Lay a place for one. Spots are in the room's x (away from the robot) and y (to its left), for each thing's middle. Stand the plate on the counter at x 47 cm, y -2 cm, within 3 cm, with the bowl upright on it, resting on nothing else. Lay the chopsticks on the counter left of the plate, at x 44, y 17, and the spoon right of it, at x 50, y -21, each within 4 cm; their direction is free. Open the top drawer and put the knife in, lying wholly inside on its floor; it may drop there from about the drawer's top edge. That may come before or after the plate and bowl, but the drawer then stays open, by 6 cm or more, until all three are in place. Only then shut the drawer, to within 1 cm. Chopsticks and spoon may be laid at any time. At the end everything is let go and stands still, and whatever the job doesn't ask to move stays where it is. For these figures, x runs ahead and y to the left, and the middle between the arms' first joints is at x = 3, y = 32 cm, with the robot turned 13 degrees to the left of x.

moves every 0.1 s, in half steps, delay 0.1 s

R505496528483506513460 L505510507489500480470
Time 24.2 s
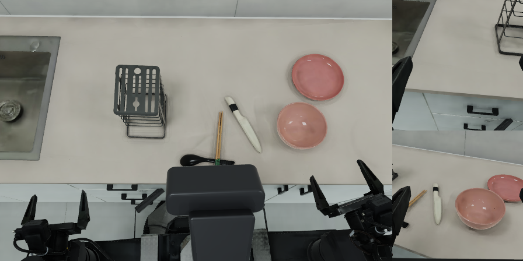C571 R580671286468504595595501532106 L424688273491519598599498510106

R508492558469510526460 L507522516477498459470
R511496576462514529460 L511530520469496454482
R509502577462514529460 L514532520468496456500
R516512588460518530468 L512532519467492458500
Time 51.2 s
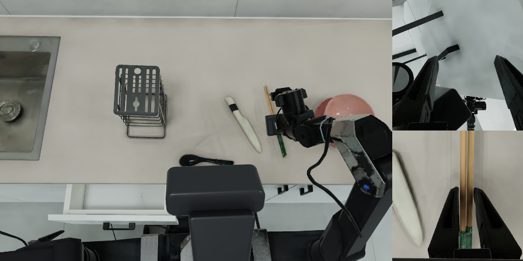C571 R566728335493589545599500516012 L404760248559559555461461583056

R504536493
R501526494
R501512494
R503506495
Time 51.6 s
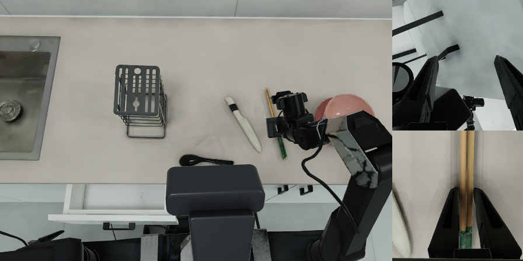C571 R566733334493589544599500516012 L404760248559559555461461583056

R502504497
hold
R502502497
R502502497
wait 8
R500502500500500500517
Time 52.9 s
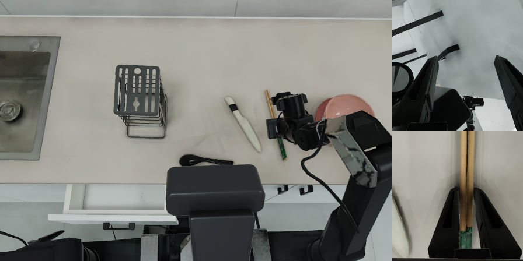C571 R566734334493590544599500516012 L404760248559559555461461583056

R500504500500500500517
R500504500500500500513
hold
R500470493
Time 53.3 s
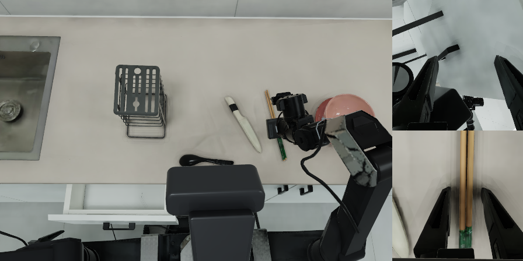C571 R566734334493589544599500516027 L404760248559559555461461583056

R497436489498496499500
R474426501500488500523
R450438515502482501523
R420460518496474500513
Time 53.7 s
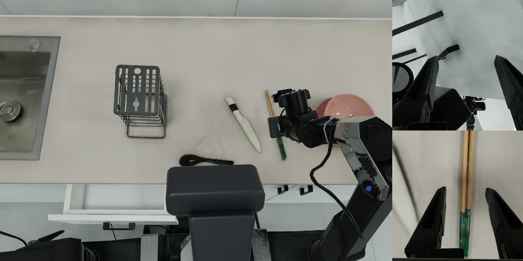C571 R563724333491591541598499522048 L404760248559559555461461583056

R403470520492468498500
R395484525494468499500
R400496525494470499500
R423508520494476499500
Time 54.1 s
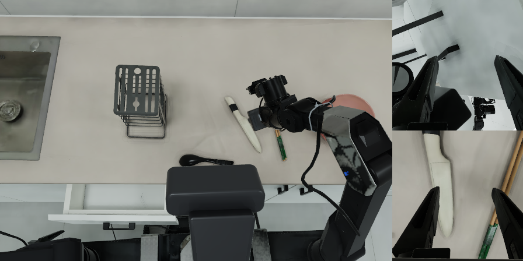C571 R547720336486593535592500539049 L404760248559559555461461583056

R444514516495482497500
R472516509497490498500
R481514505498494499500
R492506502
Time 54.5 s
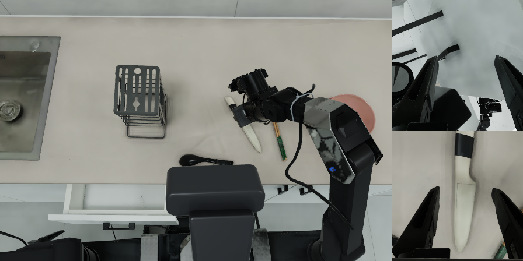C571 R539723339483594530588500548049 L404760248559559555461461583056

R493500500
R496498500
R496498500
R496498500
R496498500
R496498500
R496498500
R496498500
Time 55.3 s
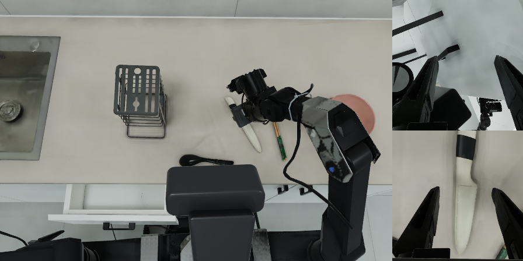C571 R538723339483594530587500549049 L404760248559559555461461583056

hold
hold
hold
hold
R496530511500500500488
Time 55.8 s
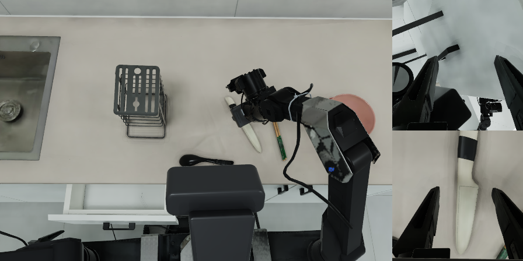C571 R538723339483594530587500549049 L404760248559559555461461583056

R491556520500500500488
R494556515498500499493
R499546509
R500538512
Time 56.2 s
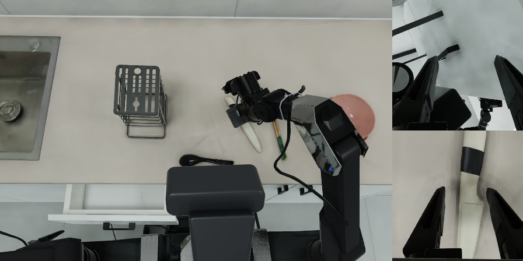C571 R536731342483594530587500550038 L404760248559559555461461583056

R501526510500502500462
R503516502498502499462
R503504502498502499476
R503502502500502500479
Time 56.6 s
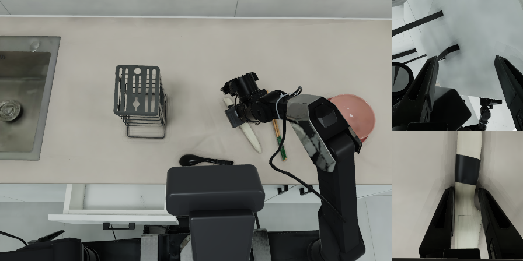C571 R535734343483594530587500550021 L404760248559559555461461583056

R503502502500502500479
R504502500500500500479
R504486500
R504470500
R504446500
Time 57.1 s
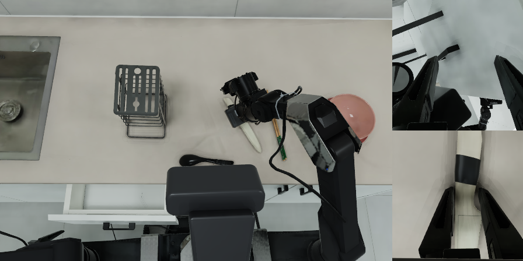C571 R536733342484594529587500550022 L404760248559559555461461583056

R500422507
R499440509
R496470507
R500494500
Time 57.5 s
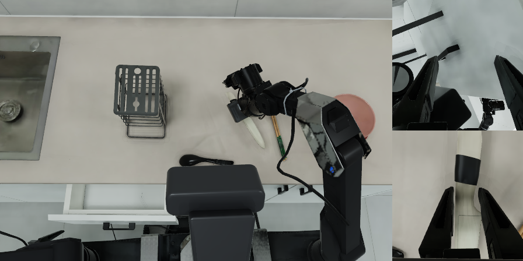C571 R536723343483594530587500550022 L404760248559559555461461583056

hold
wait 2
R476496474502494501490
R451494449502484504490
R425490417506474506490
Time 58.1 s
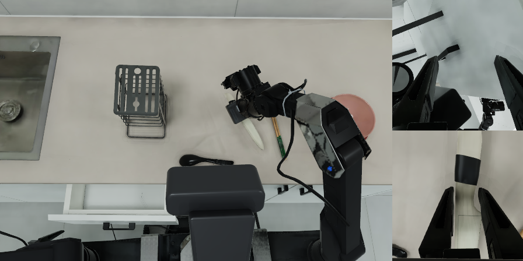C571 R532724338481594529584500554022 L404760248559559555461461583056

R419486409509470508490
R415486400509466505490
R415488400509468505490
R409488401509468508490
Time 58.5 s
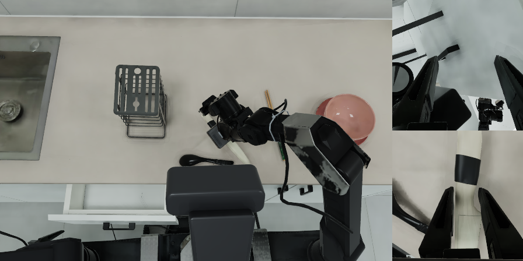C571 R517722323472591530573500568022 L404760248559559555461461583056

R408488403509466508490
R407490405508468507490
R404494407509468505490
R398500413509468505490
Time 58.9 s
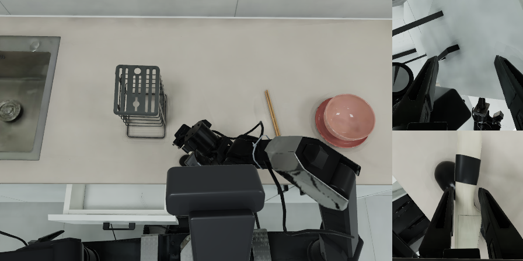C571 R497719302461588527555498584022 L404760248559559555461461583056

R392500419508466507490
R385500431508468507490
R379502441509468508490
R373508452510468506490
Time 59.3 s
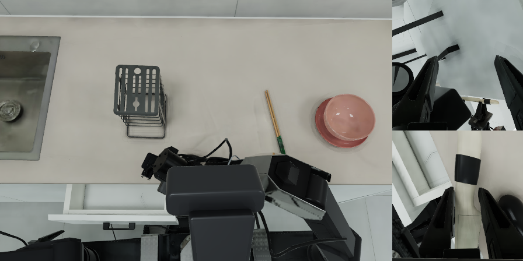C571 R476719288451584522535495594022 L404760248559559555461461583056

R372512458509468505490
R378518466506472506490
R385524470506474506490
R405540477506478506490
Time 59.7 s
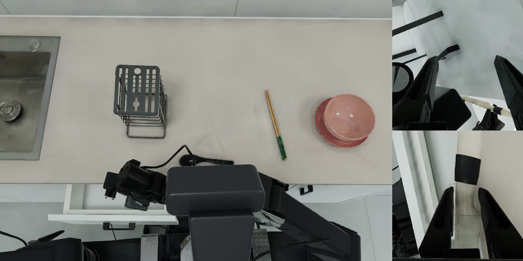C571 R456720282445582517517491598022 L404760248559559555461461583056

R421552477504482505490
R447572483502490501490
R462580485
R482574492
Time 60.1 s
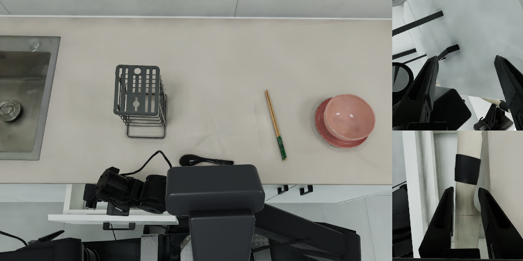C571 R442730278442580514508489599022 L404760248559559555461461583056

R491558495
R496536500
R499520502
R499510502500500500514
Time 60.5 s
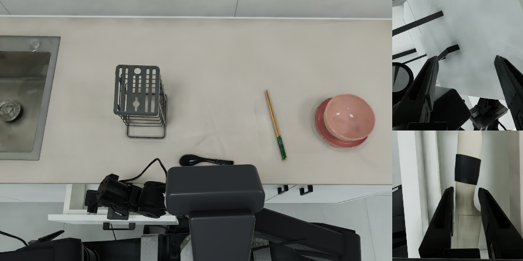C571 R440741277442580513507489599022 L404760248559559555461461583056

R501504503500500500514
R501502503500500500512
R500500504
R500500504
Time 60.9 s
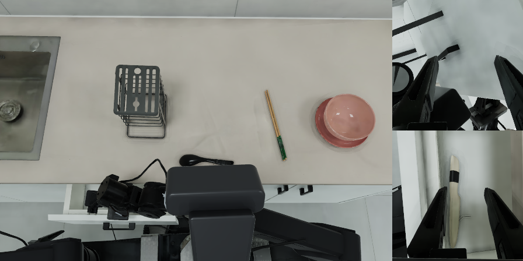C571 R440741277442580513507489599034 L404760248559559555461461583056

R500500504
hold
R500500504
hold
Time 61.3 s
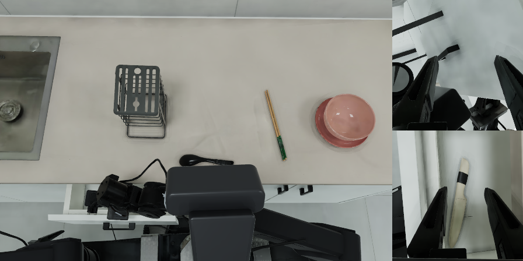C571 R440741277442580513507489599034 L404760248559559555461461583056

hold
hold
R500500504
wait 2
R502502501
R502502501
hold
R510472503 L500502512
R518444501 L501502522
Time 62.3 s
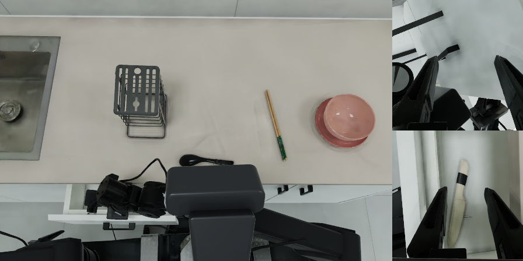C571 R440741277442581513507489599034 L404760248558559556460461583056

R520420502 L503502527
R529422510501500503510 L503498527
R546442513499500497510 L500498528
R563464518498500492506 L499498530
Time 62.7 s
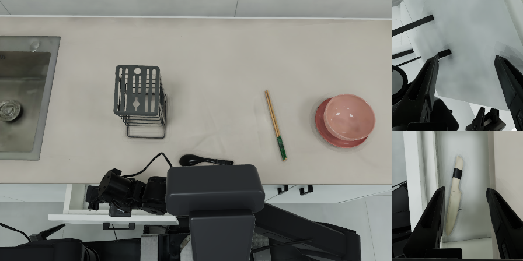C571 R445729278442580513507489599040 L404761253559559556460461583056

R570472527496500491500 L503498532
R570476531497500494500 L501498533
R570476531497500494500 L502496540
R572478528497500494500 L502496545
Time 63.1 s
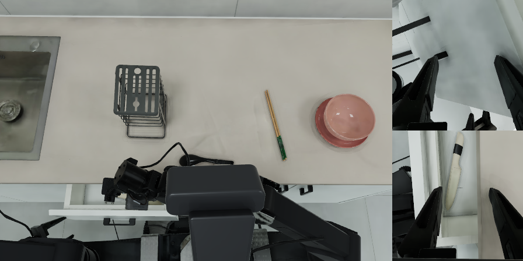C571 R459725283448585510505491599043 L404761259559560555460462584056

R572480528497500494500 L500496551
R573480529497500494500 L501496554
R574482532497500494500 L501496554
R572482531497500494500 L501496554
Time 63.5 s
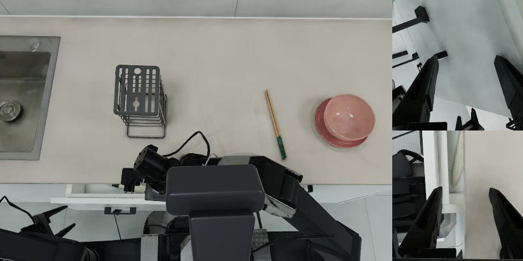C571 R473722288452587508503493600043 L404761269559560555460463584056

R573484529497502494500 L501496554
R576486528498502492500 L501496554
R576488528498500492500 L499498553
R573488529495500493500 L501498542
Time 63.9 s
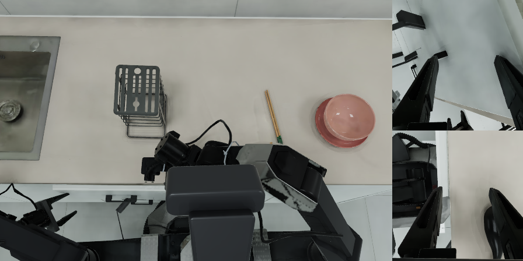C571 R484720293456589506503494600043 L404761278559560555460463584056

R575488530495500493500 L500496532
R575490530497500494500 L500496523
R576492528498502492500 L500496523
R576494528498502492500 L500496528
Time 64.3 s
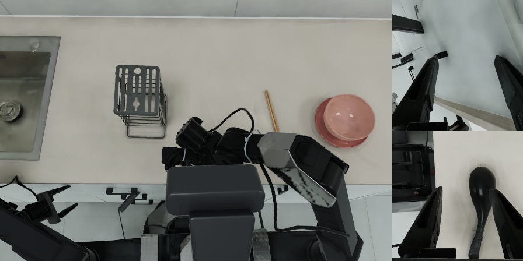C571 R500719299461592503502497600043 L404761283559560555460463584056

R571494525497500494500 L498496527
R567502525497502494500 L499496518
R562512525497502494500 L500496507
R540510514496502495500 L496490484
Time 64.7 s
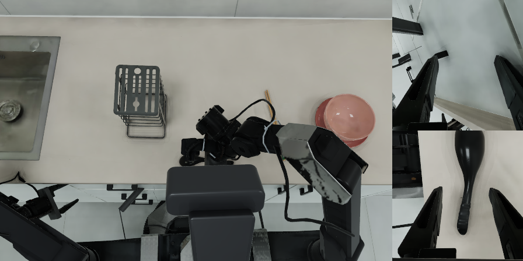C571 R512720304465594502501499600043 L404761286559560554460463584055

R519504504 L492486465
L488486456
L492492474
L496494479
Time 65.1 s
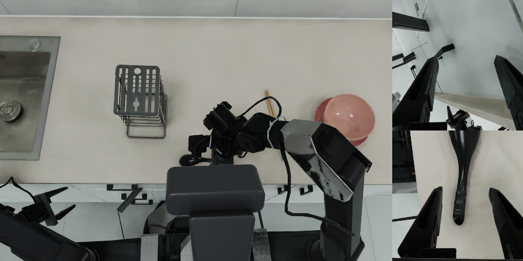C571 R515721305466594501502500600043 L403759280558559556461460583056

L497496477
L495496476
L495496481
L498496483
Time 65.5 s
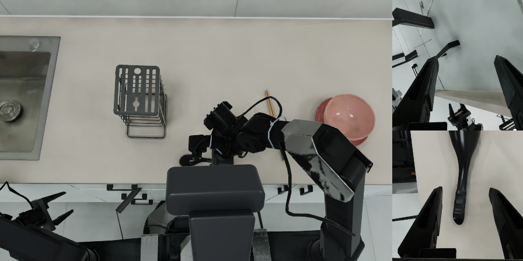C571 R515720305466594501502500600043 L402758276559559555461460583056

L497496485
L497496485
L497496485
L500498488
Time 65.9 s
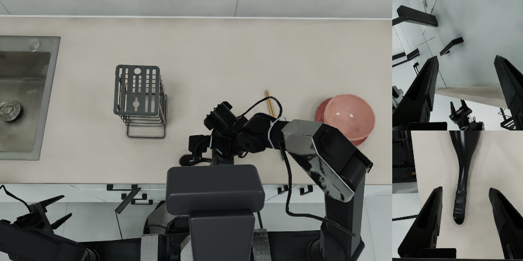C571 R515720305466594501502500600043 L402757273559559555462460583056

L499498495
hold
hold
hold
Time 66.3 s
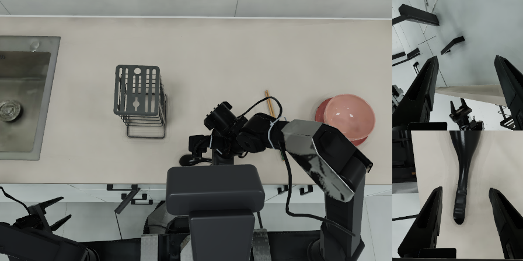C571 R515720304466594501502500600043 L402757273559559555461461583056

hold
R488528500501500498488
R478556499503500499488
R481554496501500498493
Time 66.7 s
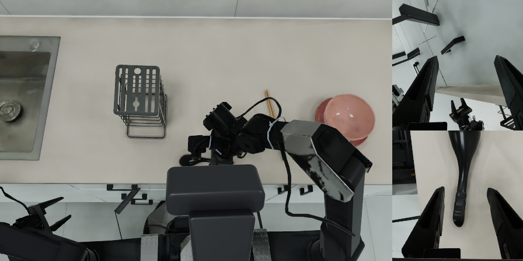C571 R512723305464593502502498600033 L402757273559559555461461583056

R491550495
R488540500
R492526502498502499467
R499518497498500496467
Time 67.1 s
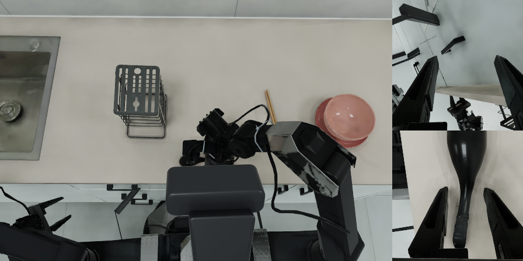C571 R510730304465594501502499600019 L402757273559559555461461583056

R502508501498500499481
R502504501500500500487
R501504503501502498487
R502504501501502498487
R502490501
R502474501
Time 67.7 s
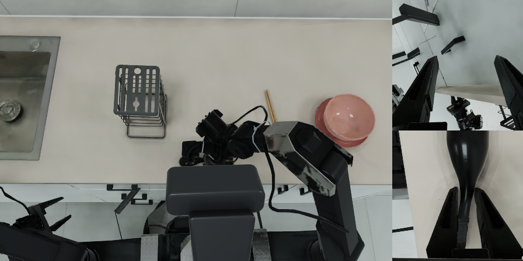C571 R510730304465594501502500600014 L402757273559559555461461583056

R502448501
R496426507
R493444508
R493474508
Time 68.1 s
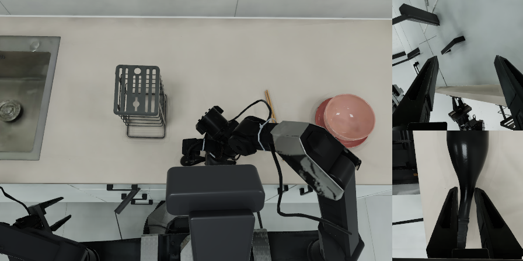C571 R511722303466594500502500600014 L402757273559559555461461583056

R500496504
hold
hold
R498502503
R498502503
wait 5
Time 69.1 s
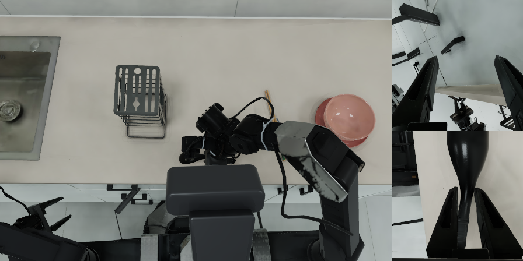C571 R510720304466594501502499600014 L402757273559559555461461583056

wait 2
R533482507500510500490
R565464515500520500490
R607452523500530500490
R627450528502536501490
R640460526500538500490
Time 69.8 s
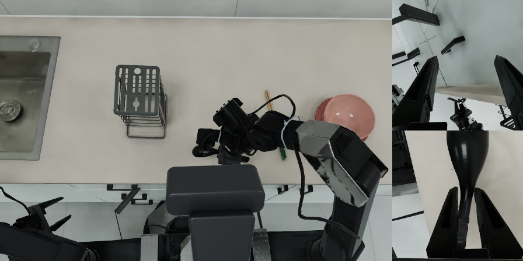C571 R523715307467594506516499599014 L402757273559559555461461583056

R640466526500538500490
R641472524500540500490
R639476523502540501490
R639478523502538501490
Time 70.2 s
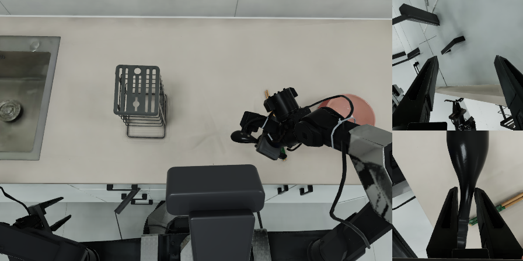C571 R549709313470594514541499591014 L402757273559559555461461583056

R641482524500538500490
R641486524500540500490
R642488522500542500490
R641490524500542500490
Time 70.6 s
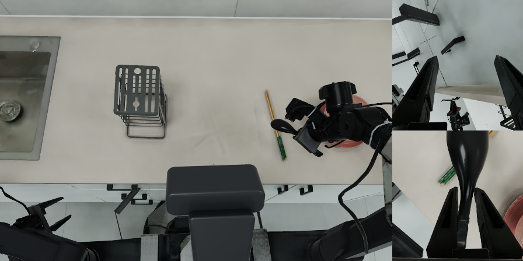C571 R579706318474594522565500576014 L402757273559559555461461583056

R642490527500540500490
R641496529500540500490
R642502527500540500490
R640508526500540500490
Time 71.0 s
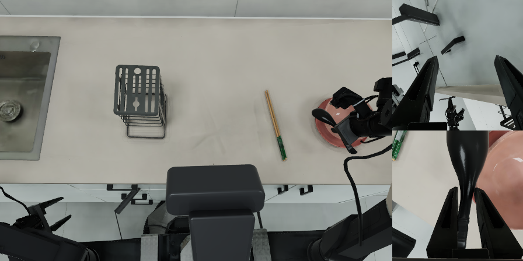C571 R605704323481594529582499557013 L402757273559559555461461583056

R642510527500540500490
R640516526500538500490
R641520524499538502490
R637530524499538502490
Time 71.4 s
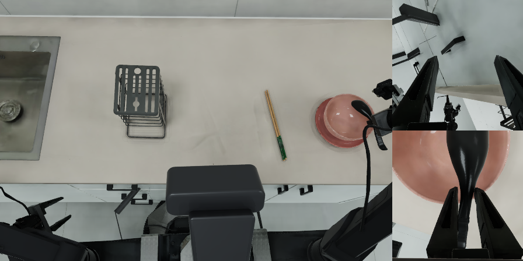C571 R632706328489594533594499534013 L402757273559559555461461583056

R637538524499538502490
R624554521499536502490
R616566519500536500490
R581578512500530500490
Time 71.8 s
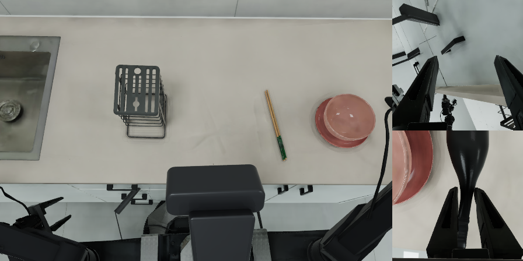C571 R653713333496594534599500512013 L402757273559559555461461583056

R553582505500526500490
R522570499497514501490
R506556494
R500538496
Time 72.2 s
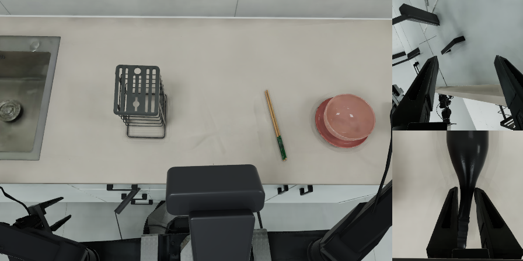C571 R662726335502594535600499498013 L402757273559559555461461583056

R498524496
R497512498
R497506498
R499502497
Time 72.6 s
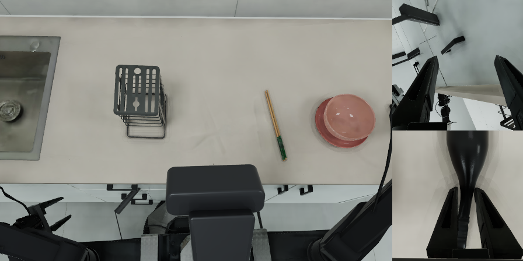C571 R662730335502594535600499498013 L402757273559559555461461583056

R498502496
R498502496
R498502496
R498502496
R498502496
hold
R499504497499500502521
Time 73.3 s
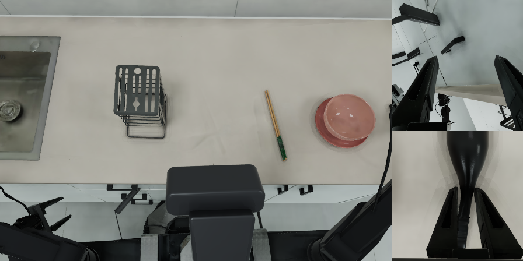C571 R662730335502594535600499498013 L402757273559559555461461583056

R501506498499500502521
R500506500499500502517
hold
R500452496500500500537
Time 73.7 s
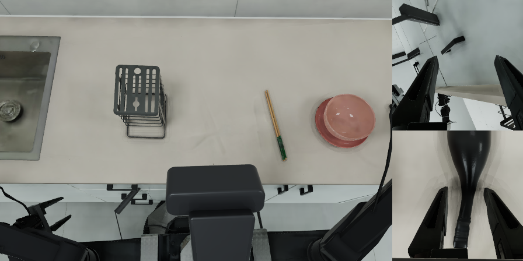C571 R662731334501594534600500498033 L402757273559559555461461583056

R501402494503500499537
R506376501505500496523
R512376507506500494505
R509416505
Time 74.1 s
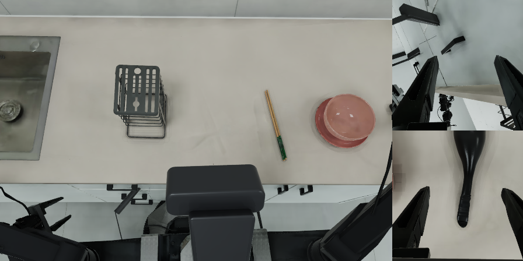C571 R661714333500595532600500498069 L402757273559559555461461583056

R509446505
R505474503
R505488503
R504496500
